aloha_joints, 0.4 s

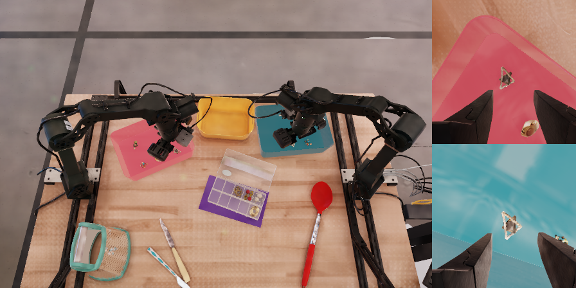R joints -43 97 56 -50 -1 18, 183 -265 45, -3 0 -100, 48 -88 -1, 35. L joints 28 105 73 -56 3 57, 150 158 79, -3 -7 -100, -87 49 -1, 32. Camera -294 14 1052, 41 0 -91, 0 -100 0
[0.490, 1.840, 1.277, -0.972, 0.056, 0.994, 0.40, -0.757, 1.699, 0.970, -0.872, -0.015, 0.308, 0.44]

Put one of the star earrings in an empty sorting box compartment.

[0.498, 1.892, 1.192, -0.843, 0.047, 1.054, 0.40, -0.757, 1.699, 0.970, -0.872, -0.015, 0.308, 0.43]
